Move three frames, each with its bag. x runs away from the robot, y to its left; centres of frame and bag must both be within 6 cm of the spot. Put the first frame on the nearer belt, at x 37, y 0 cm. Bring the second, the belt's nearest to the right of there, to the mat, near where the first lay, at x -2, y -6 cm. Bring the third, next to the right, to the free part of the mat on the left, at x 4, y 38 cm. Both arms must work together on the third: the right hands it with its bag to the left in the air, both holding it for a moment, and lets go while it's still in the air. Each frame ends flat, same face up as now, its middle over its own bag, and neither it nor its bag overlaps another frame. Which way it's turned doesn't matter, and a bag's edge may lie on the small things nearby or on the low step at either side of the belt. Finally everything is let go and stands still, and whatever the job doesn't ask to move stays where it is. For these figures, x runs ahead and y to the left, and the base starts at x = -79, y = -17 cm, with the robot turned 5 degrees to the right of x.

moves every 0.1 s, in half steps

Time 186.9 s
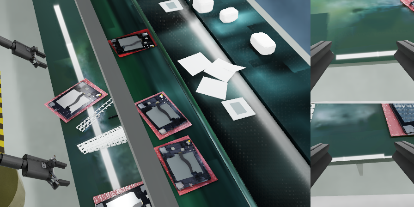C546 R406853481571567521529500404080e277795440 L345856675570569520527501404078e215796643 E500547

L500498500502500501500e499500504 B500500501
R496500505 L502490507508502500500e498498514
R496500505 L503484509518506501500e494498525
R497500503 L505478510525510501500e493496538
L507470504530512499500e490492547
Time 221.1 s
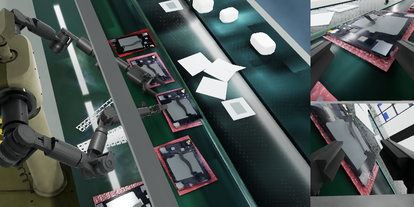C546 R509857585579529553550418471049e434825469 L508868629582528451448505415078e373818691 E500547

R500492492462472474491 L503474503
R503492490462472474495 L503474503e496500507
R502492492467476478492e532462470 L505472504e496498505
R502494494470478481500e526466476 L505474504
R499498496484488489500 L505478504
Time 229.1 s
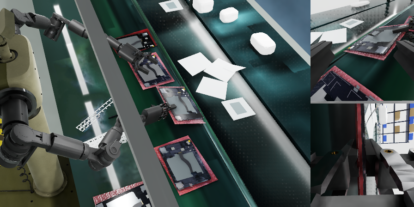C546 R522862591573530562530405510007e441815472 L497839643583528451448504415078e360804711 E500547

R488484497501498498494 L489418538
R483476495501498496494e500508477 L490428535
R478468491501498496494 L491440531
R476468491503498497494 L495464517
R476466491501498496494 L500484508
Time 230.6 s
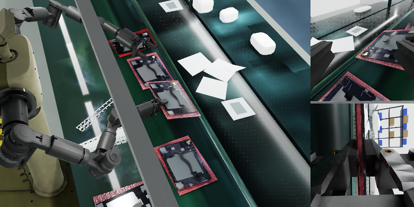C546 R510851590570526567525404510007e443815463 L496823651583528452449505414078e357791718 E500547

R429502521500480500494
R400502527500472500494
R389502530502468501494
R387502532502468499494
R387502532501468498494
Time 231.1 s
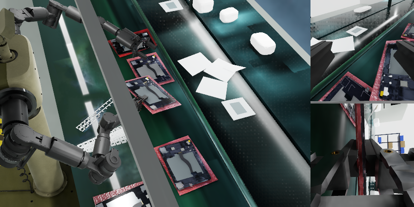C546 R486851597552524582521403515007e443814457 L496823651583528452449506414078e357791718 E500547

R385502531500468500494
R387502532500468500494
R386502534500468500494e501500502
R384500533500468500494e500500508
R385502531501468502494
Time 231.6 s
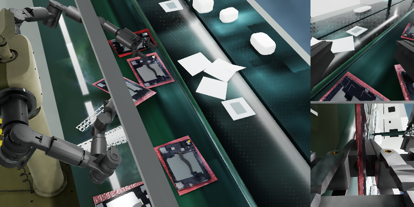C546 R455852606525524594515403521007e444813457 L496823651583528452449506414078e357791718 E500547

R385502531502468501494
R384500533501468498494
R382500532500468500494
R384500533502468501494
R387502532500468500494
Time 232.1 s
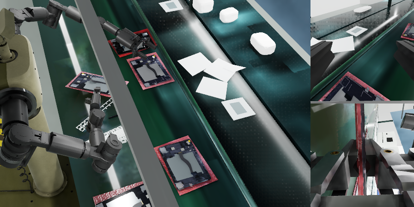C546 R420852616492524597507403524007e446808467 L496823651583528452449505414078e357791718 E500547

R387502532500470500494
R417508526498478501494
R447520518491486502494
R478522512489494501494
R494520507491498502494
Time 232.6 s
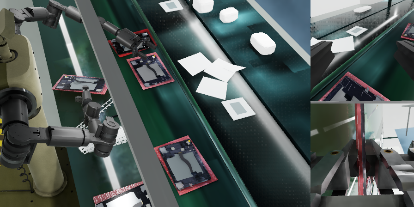C546 R404856621478528593504405530007e447802479 L496823651583528452449505414078e357791718 E500547

R499516504494498500494
R499512502494500500494
R499504502496500501514
R501498504
R501494504500500500511
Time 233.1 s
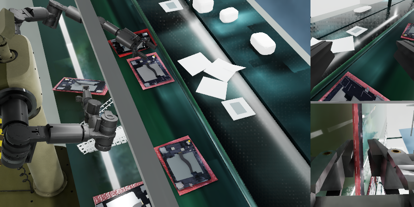C546 R404857622477532592505406534017e448796483 L496823651583528452449505414078e357791718 E500547

R499494504
R502498499495500496509
R502500494489500495509
R503502490486500492512
R502504486484500491508
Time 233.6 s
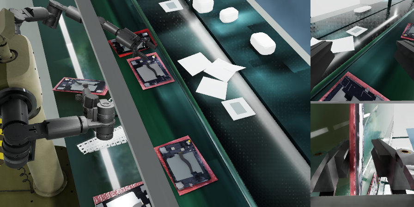C546 R405857620479541589501409542029e449785488 L496823651583528452449505414078e357791718 E500547

R505508483486500490510
R506512481488498490507
R505520476494496492505
R505524474498496491500
R507526469500498494500
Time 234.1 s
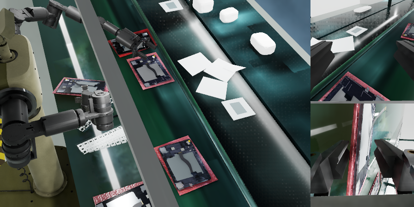C546 R405860615480548586492412547036e450777490 L496823651583528452449505414078e357791718 E500547

R507522469502498494500
R508514465
R509508461
R508504471
R508502479
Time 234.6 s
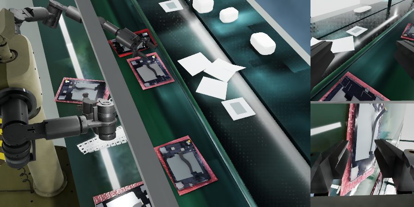C546 R407863606481548585490412547036e452780482 L496823651583528452449505414078e357791718 E500547

R503502488
R501502496
hold
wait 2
R521488498503506505500
R541476495505514512500
